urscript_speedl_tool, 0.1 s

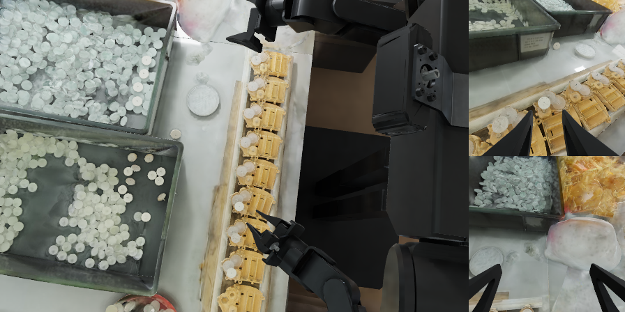R 3 744 451, -80 55 23, 18 -14 97, 99. L 47 831 14, -67 45 59, 59 -16 79, 32. Base. Camera 931, 0 98 19, 100 0 0

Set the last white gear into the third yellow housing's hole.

speedl(in_tool([0.000, 0.000, 0.000, 0.00, 0.00, 0.00]), a=5) # right
rq_move(2) # right
speedl(in_tool([0.000, 0.002, -0.005, 0.00, 0.00, 0.00]), a=5) # left
rq_move(170) # left
set_base([0.000, 0.000, 0.00])
